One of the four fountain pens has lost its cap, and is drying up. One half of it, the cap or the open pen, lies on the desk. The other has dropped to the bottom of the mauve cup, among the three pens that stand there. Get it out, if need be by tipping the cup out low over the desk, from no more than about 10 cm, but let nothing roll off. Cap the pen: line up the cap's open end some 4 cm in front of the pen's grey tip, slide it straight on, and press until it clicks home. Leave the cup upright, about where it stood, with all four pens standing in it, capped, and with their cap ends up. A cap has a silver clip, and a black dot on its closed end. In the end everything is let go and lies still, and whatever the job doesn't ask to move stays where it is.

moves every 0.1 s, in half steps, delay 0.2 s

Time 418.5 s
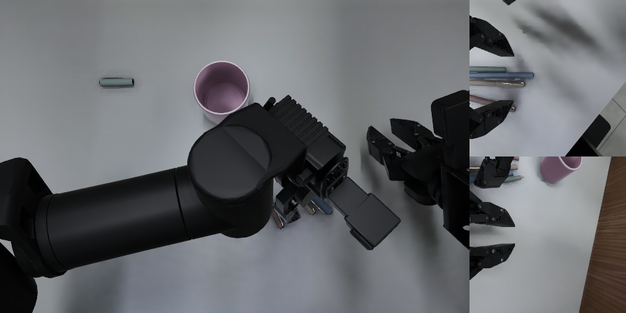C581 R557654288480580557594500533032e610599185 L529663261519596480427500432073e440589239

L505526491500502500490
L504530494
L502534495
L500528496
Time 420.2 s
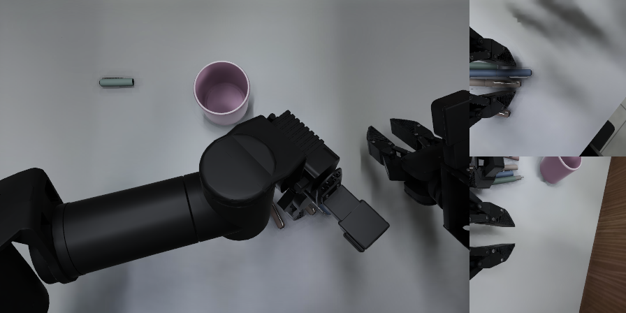C581 R557654288480580557594500533032e610599185 L530673259518596480426500432047e442592237

L500500500500500500463
L500500500498500501472
L500500500498500501472
L500500500500500500472
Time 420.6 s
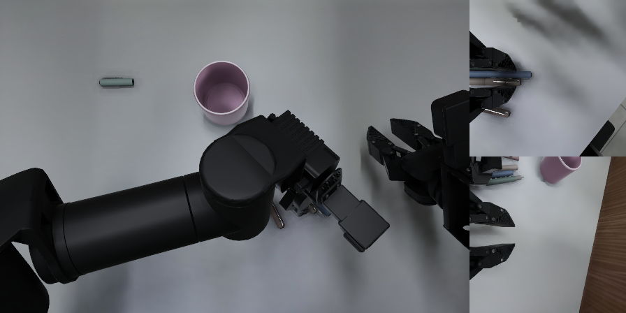C581 R557654288480580557594500533032e610599185 L530673259518596480426500433028e442592237

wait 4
L500488500
L500476500
L504444505498498495490
L508418507494496487490
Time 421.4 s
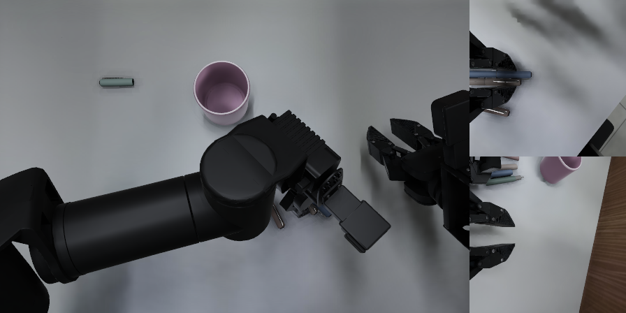C581 R557654288480580557594500533032e610599185 L530672259518596480426500433028e441592237

L517400518484488470490
L525394526476480456490
L513400543476472452490
L504406547476468452490
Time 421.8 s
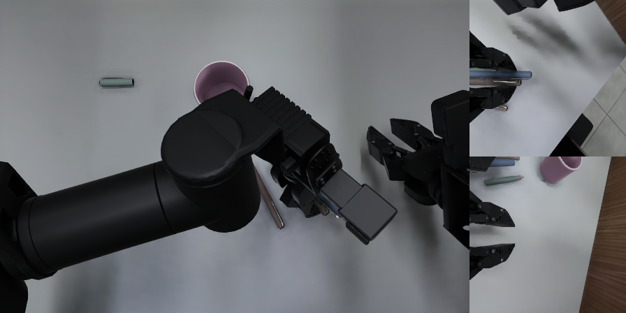C581 R557654288480580557594500533032e610599185 L532655260534590472430504428028e435590237

L487418559477462454490
L479426565481460454490
L461438573484458455490
L453444579486456456490
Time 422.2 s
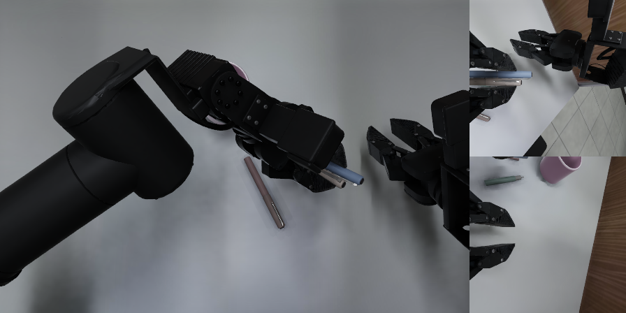C581 R557654288480580557594500533032e610599185 L533638268565570469449510415028e426593231

L440456589489454457490
L432464591493454457490
L423476592498454461490
L423482590499456463490
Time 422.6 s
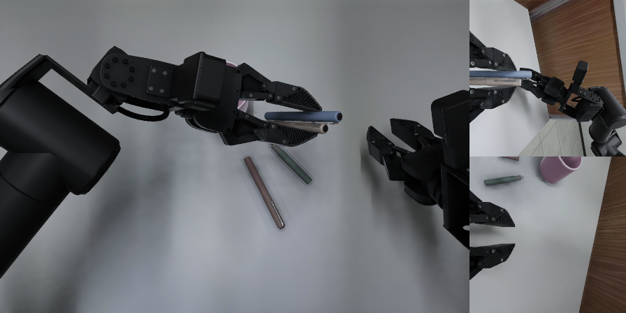C581 R557654288480580557594500533032e610599185 L523624286593537492486513402029e417598219

L442490566499470474490
L462496542501482484490
L483492521502490490490
L493498508
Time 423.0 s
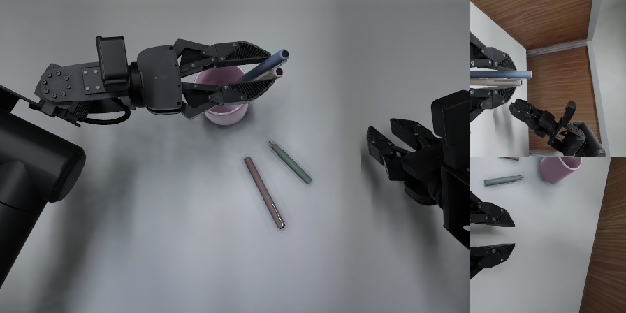C581 R557654288480580557594500533032e610599185 L511622301597517515513513402029e416602212

hold
L499494503
L500494504
L501496502
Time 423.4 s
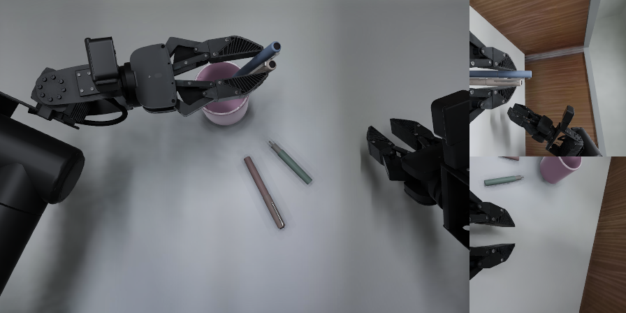C581 R557654288480580557594500533032e610599185 L509621303597513519518513402029e417603211

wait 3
L496508502
L492516502
L483538501
L478554501
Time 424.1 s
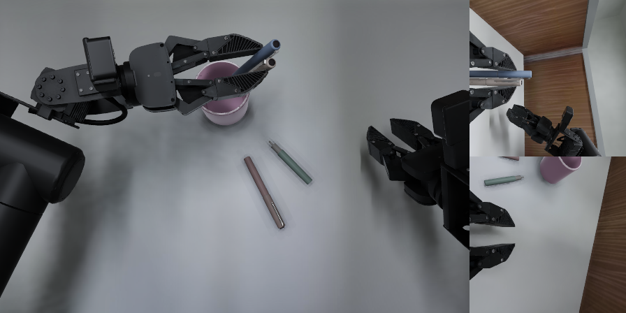C581 R557654288480580557594500533032e610599185 L508621304597512520518513403029e417603211

L475564503
L475564503
L475560503
L477558504
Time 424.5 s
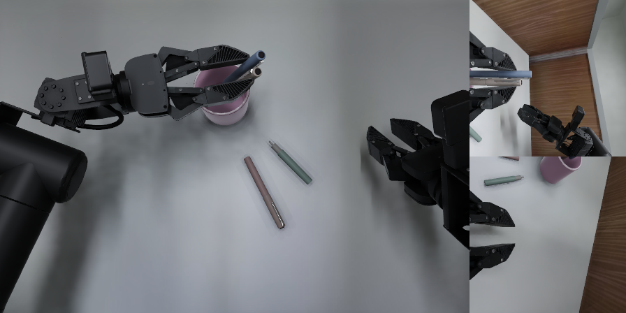C581 R557654288480580557594500533032e610599185 L504631304597512520518513403029e420604212

L482548504
L486538502
L489526501
L494518501
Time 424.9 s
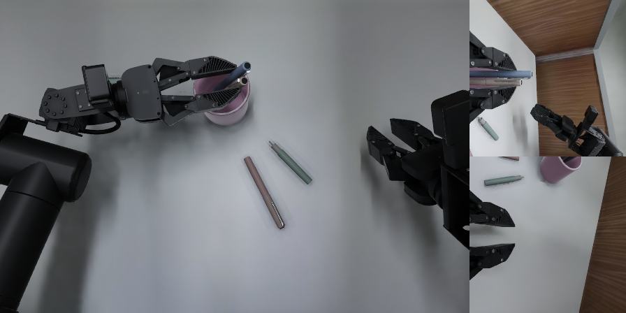C581 R557654288480580557594500533032e610599185 L499641305597512520518513403029e425605215

L498508501
hold
hold
hold
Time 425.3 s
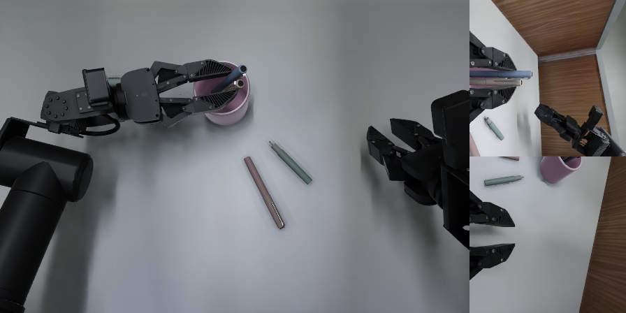C581 R557654288480580557594500533032e610599185 L498644305597512520518513403029e427605217

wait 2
R493500499499498498500 L500500500501500502514
R487502495497496499500 L500500500500500500513
R467506491494492501500 L500500500498500501511
R455510488491490500500
R448510487491486500500 L501488497
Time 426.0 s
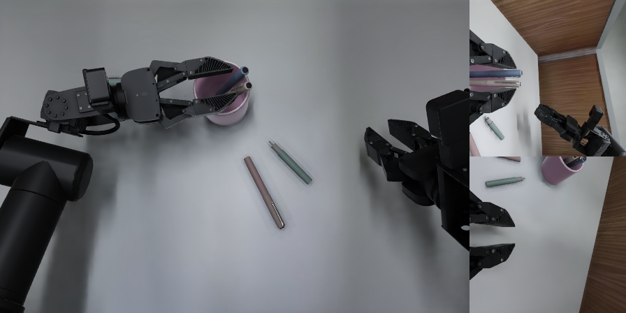C581 R556654287480581556594500534032e610599186 L498644305597512520518513403037e427605217

R445510486491484500500e493498538 L503480497
R446510483490484498500e495494542 L498462495498506510500
R451510485491484495500 L488452492496510520500
R449510486492482497500 L459486501495516537500
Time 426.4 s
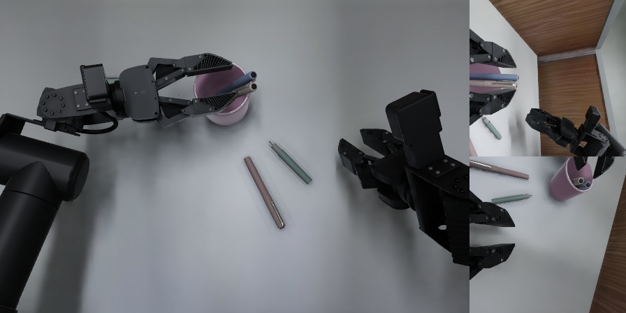C581 R545656283475585547590502544032e607600194 L498641305597515519517512402041e423604216

R446510483492482497500e491492544 L436530505494520553500
R447512480493480494500e494486549 L415544517493516561500
R452514482494478492500 L408542520494512560500
R454512481494478492500 L398542522496508559500
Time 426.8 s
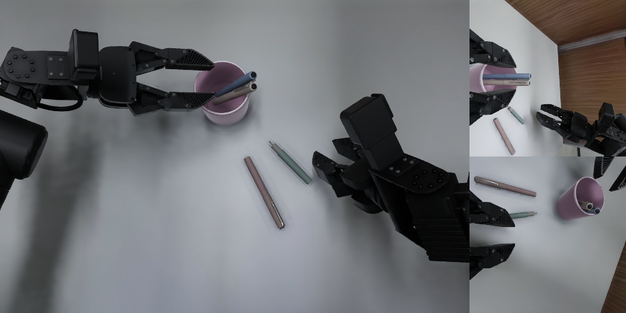C581 R535659279472588538584503554032e604600202 L488643305589544507503510400041e413596219

R451510480494478492500 L392542523496504559500
R463508486495484494500e494480545 L388540525495498555500
R475504494498490496500e509472538 L386538526495494553500
R498504501500494496500 L388536525496492548500
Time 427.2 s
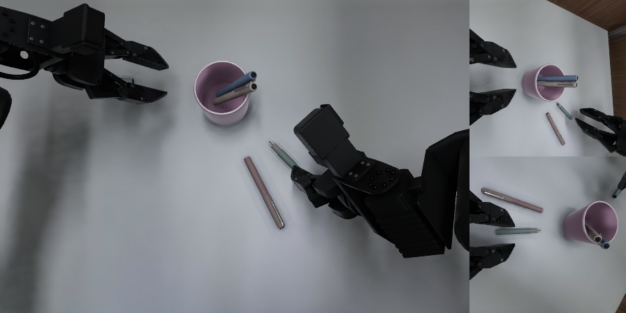C581 R526662275472592529575501566032e600599210 L466653309562578501495505400041e409587226

L393534525496490544500
L422524518496492530500
Re517476514 L454514510498494519500
Re517476514 L478506506500496509500
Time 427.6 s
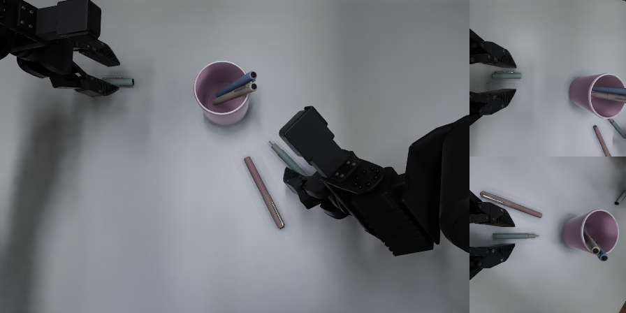C581 R524662275473592528573500569032e601596214 L443661314533594501500501400041e408582230

R508500503 L495502502
hold
hold
hold
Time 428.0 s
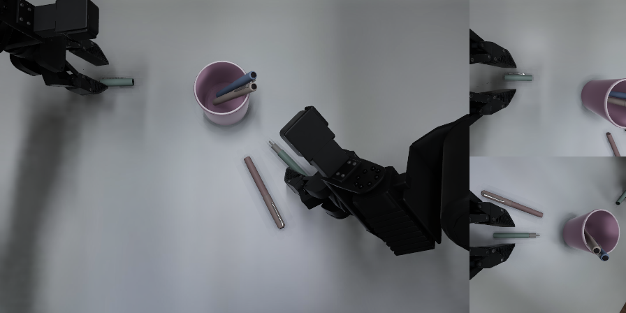C581 R525662275473592528572500569032e603593216 L439662315528596501502500400041e409581231

hold
hold
hold
hold
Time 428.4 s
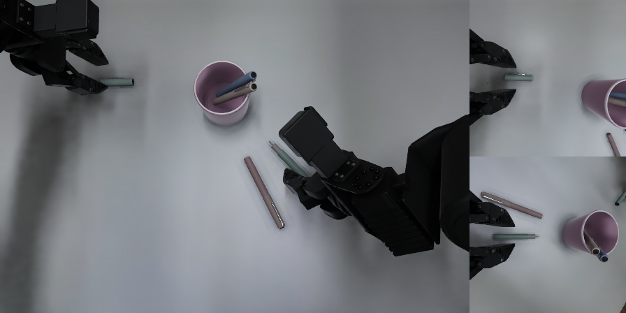C581 R524662275473592528573500569032e603593216 L439662315528596501502500400041e409581231

hold
R500508500 L500506500500500500490
R500514500 L501512502500500500490
R499528498 L501528502498502501493
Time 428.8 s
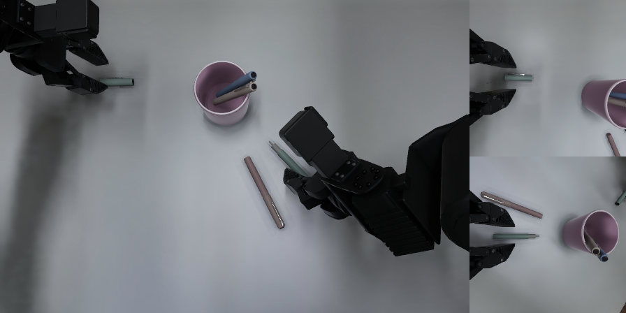C581 R524662275473592528573500569032e603593216 L439662315528596501502500400040e410581232

R499540494 L501538502
R498542492e504498498 L499536498
R498538492e503498501 L499532498
R504526498 L499524498
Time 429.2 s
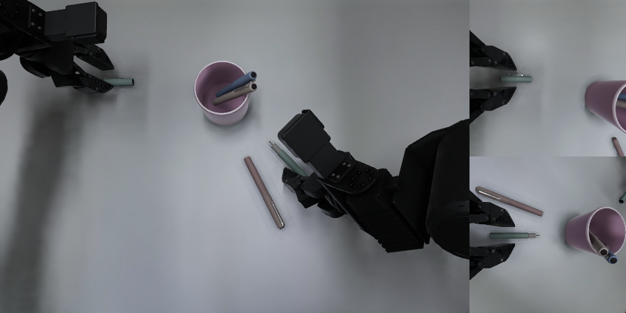C581 R524668275473592528573500569032e603594215 L440668316528596500501500400032e413582233

R502516499 L498516496
R502508499 L497508497
R499504498 L499504498
hold
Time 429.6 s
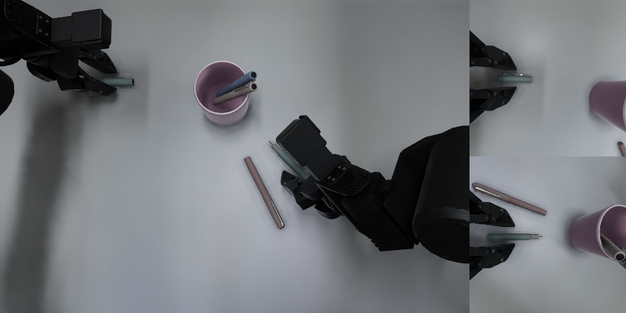C581 R524672275473592528573500569032e603593215 L440672316527596500501500400032e415583234

hold
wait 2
R499502498500502500468 L499502498500500500467
R499502498500502500468 L500502500500500500467
R497500499500500500478 L500500500500500500479
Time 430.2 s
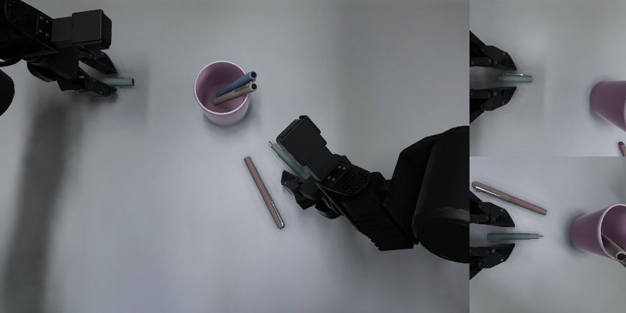C581 R524672275473592528573500569027e603593215 L440672316527596500501500400027e415583234

R501498502500500500488 L500500500500500500485
R501498502500500500488 L500500500500500500485
R501498502500500500488 L500500500500500500485
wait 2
R500492500 L500490500
R500484500 L500480500
R498462501 L506454499504506498490
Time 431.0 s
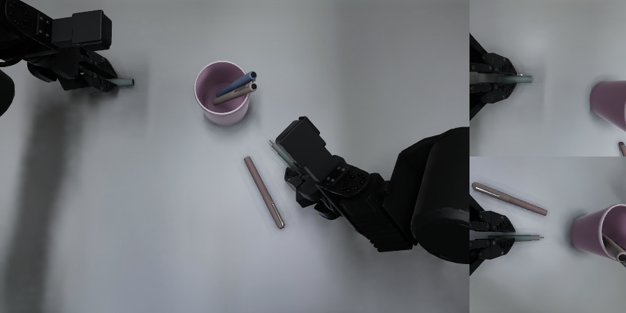C581 R524673274473592528573500568012e603594215 L440672316527596500501500400016e415583234

R496446500499500503490 L514432498505512498490
R473444493489502514490 L539440493514530496490
R455448483479504521490 L561456490521546493490
R442456483473504528490 L568468475521552493490
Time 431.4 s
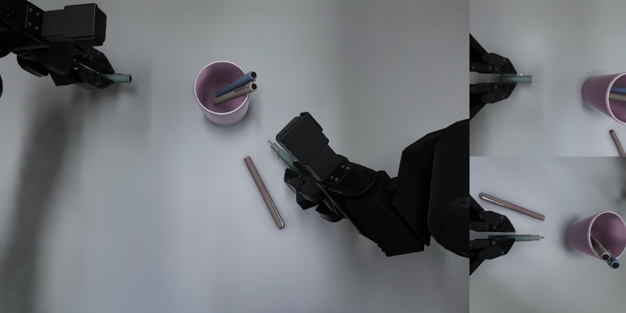C581 R523666273472592526573502569012e603593216 L441664315528596500497501400016e410581232

R435462483472504530490e493488523 L565472464519552493490
R437468483470506531490e494488520 L565472450519554493490
R437470483470506531490 L564472442518554492490
R439472486473506532490 L560474435516552491490
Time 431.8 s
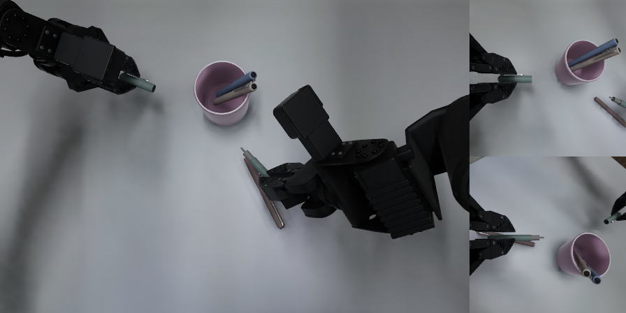C581 R509656268452587507571534562012e601592220 L456655309534594504458519411016e405580228

R439470491476506533490 L558476430516550491490
R458482495482504524490 L542482443510534493490
R472490495489502514490 L526490460505522496490
R488496499496502506490 L511494482503510497490
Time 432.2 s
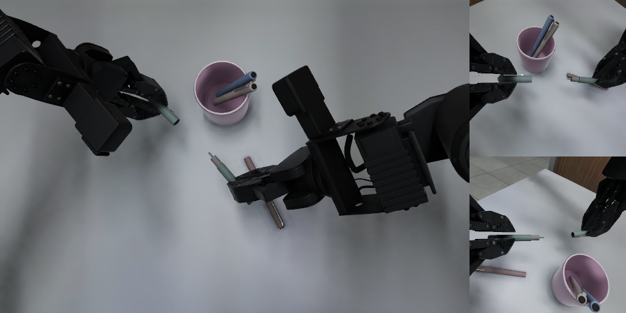C581 R498650265435576495563558552012e598592222 L467650298541591502433531433016e401579225

R495498498 L502498495
hold
hold
hold
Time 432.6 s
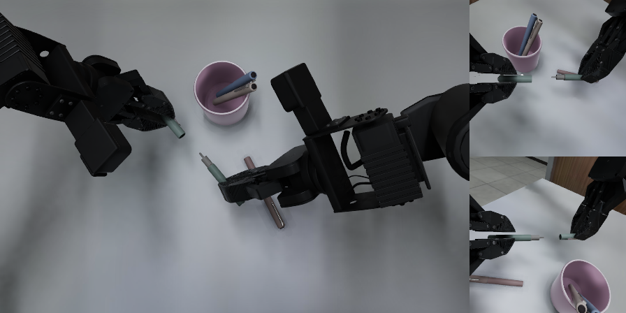C581 R494648264430571492559564549012e597593222 L471649293543590500427534440016e399579224

L503498501
L504496500
L513496494500502500490
L518496487
L519498480
L520502476
L518502476
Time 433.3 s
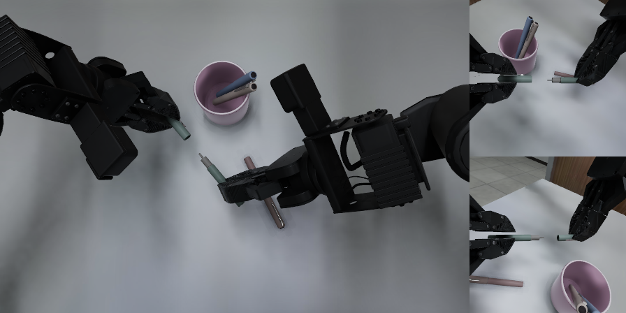C581 R494648264430571492559564548012e597593222 L473648291543590500427535441016e399579223

L520500476
L514500483
L509502487
L504502494
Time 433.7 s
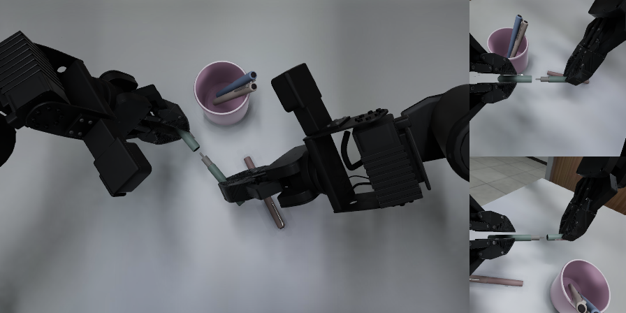C581 R495648265430571492560564549012e597593221 L477648287543590500427535441016e398580221

hold
hold
hold
L504500494
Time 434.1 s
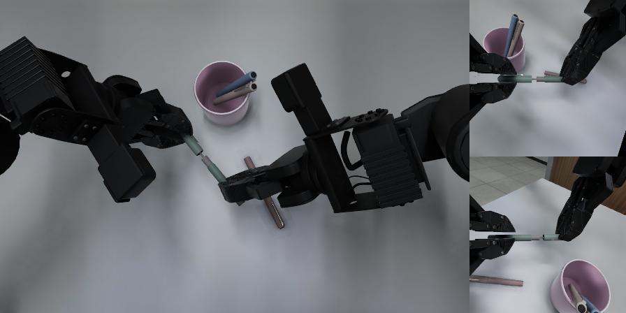C581 R495648265430571492559564549013e597593221 L478648286543590499427535441016e398580221

L510500489
L513500485
L513500485
L511500486
L511500486
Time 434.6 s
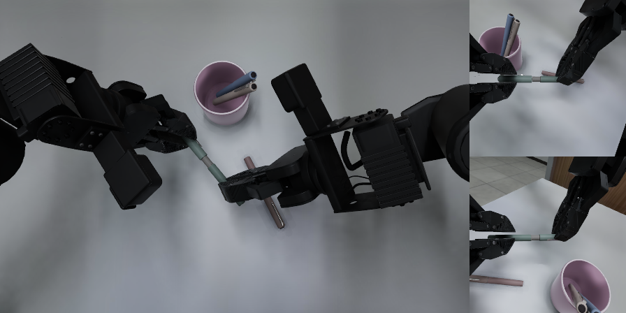C581 R495648265430571492560564548013e597593222 L480648283543590499427534441016e398580220

R497500503e501490511 L513500485
R494500507e498490514 L512500483
R492498510 L513498485
R490498516 L517496484
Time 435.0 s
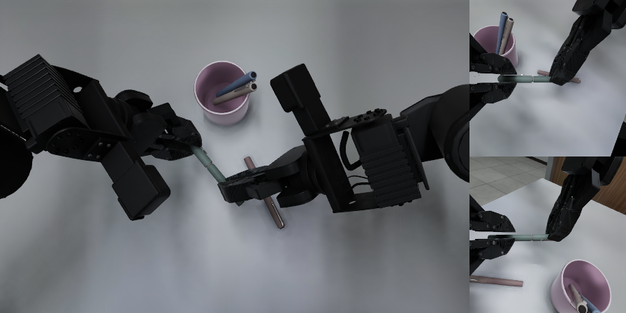C581 R494649264430571492559564548013e597593222 L481648281542591500427534440016e397581219

R489496518 L520496482
R488494521 L523494478
R489494520 L524494480
R489492520 L526494479500506496490
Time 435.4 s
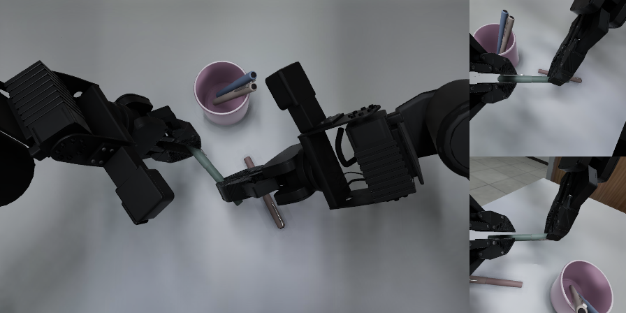C581 R494650265431571490559564548013e596592224 L481649280541591501428533439016e397581218

R491492519 L528492479499506494490
R491490519 L528492479498506495490
R496490515 L524492485498506495490
R502490508 L520492491498506495490
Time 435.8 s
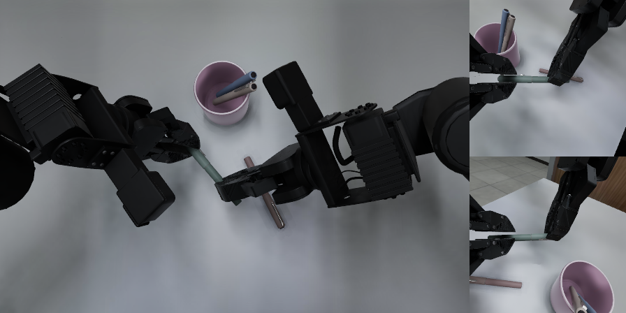C581 R493650265431571489559565548013e596592224 L480649280540592502428533439016e396581218

R504492505 L515492495498506495490
R505494502 L508494498498504495490
R505494502 L505496502
R505496502 L502498505
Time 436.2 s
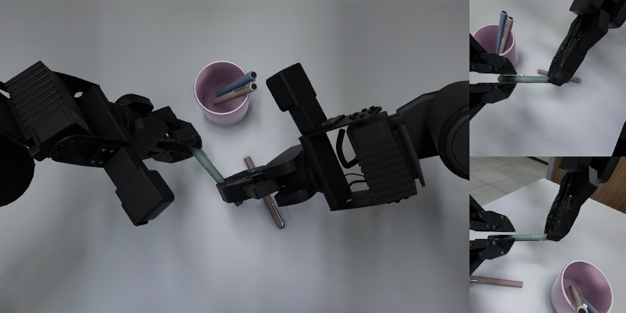C581 R494649264430571491559564549013e597592223 L481648280542591501427534440016e397581218

R503498501 L500498504
hold
hold
hold
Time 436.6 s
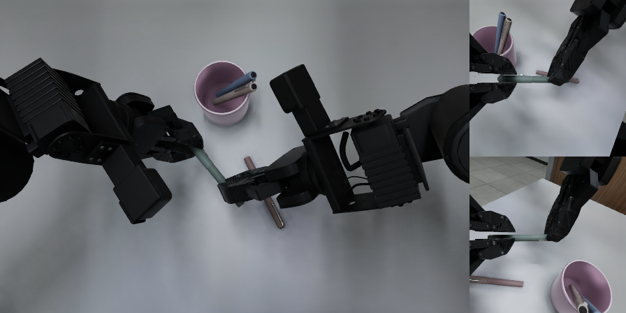C581 R494649264430571492559564549013e598592222 L482648280543590500427535441016e397581219

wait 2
R503500501500500500523
R502500499500500500523
R500500500500500500519
R500500500500500500508
hold
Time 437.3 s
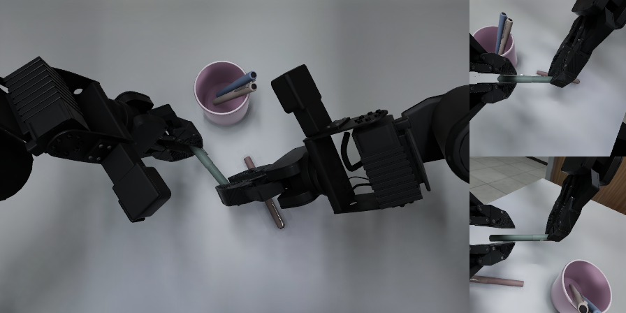C581 R495649264430571492559564548029e598592222 L482648281543590500427535441016e397581219

hold
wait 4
R506496499 L494502505
R514492496 L485504511
R530484489 L465492529507502510490
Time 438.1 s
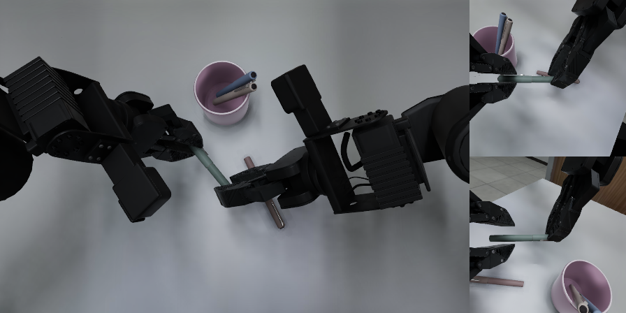C581 R495648264430571492559564548034e599592222 L482648281543590500427535441016e397580219

R541478484 L449478543514504522490
R545490484506502489500 L452448548527510536490
R543502484512504477500 L463426543536514545490
R527516483516506473500 L483418541541518543490
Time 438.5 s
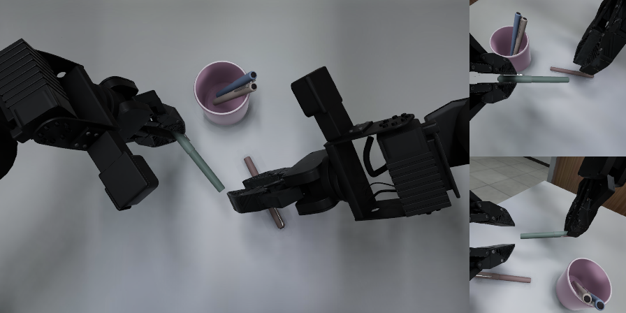C581 R500645262430571492559565548034e603590220 L475647286536593504424532444016e396578220

R518528485519506469500 L491424539545518541490
R511534480519506469500 L504434538551518534490
R509536481520508471500 L516442535553520529490
R510540473520510471500 L527458530555518523490
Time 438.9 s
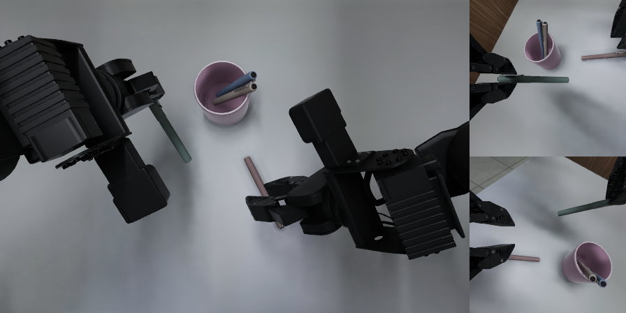C581 R507648261446584505573544552034e606589217 L468632296505595531410518460016e396573224

R513540470520510471500 L540466530558516517490
R513540466517510475500 L553484520555512510490
R514540467518512476500 L558494515553510505490
R508530470512510483500 L546508505536506501490
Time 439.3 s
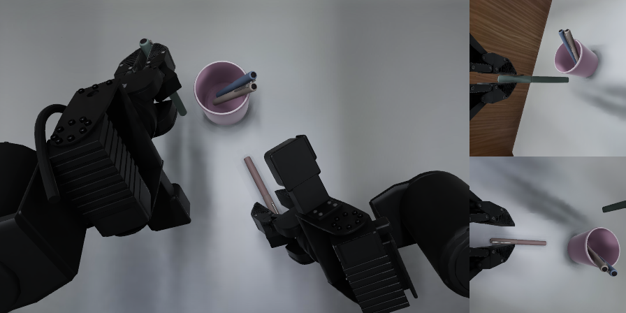C581 R512657259470592526586514549034e604595212 L473619307495567574403515480016e398576224

R500520471505504491500 L530516499520502500490
R500510487 L515510500509500500490
R498504492 L505512498
L500506500
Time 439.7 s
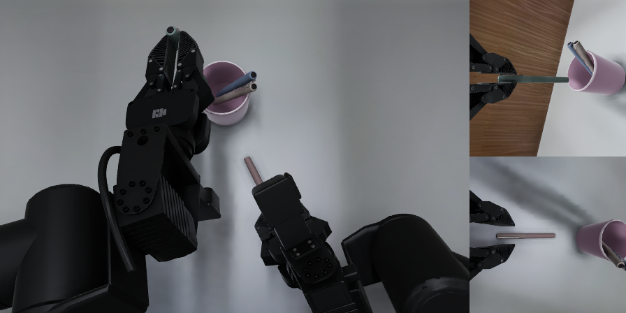C581 R515662255482592535590501544034e601599208 L481617309497547588402518487016e402583223

L499504498
L499504498
L499504498
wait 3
R500504500 L501510497
R500510500 L505520496
R499522498 L510544489
